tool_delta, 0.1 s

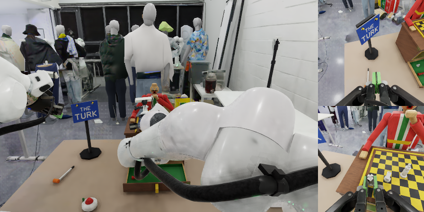R -87 396 870, -26 41 87, 96 0 29, 14. L -399 292 745, 13 69 71, 98 0 -18, 0. Camera 623, 0 33 94, 100 1 0

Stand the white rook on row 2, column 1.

R500500500500499500514 L500500500500500500499
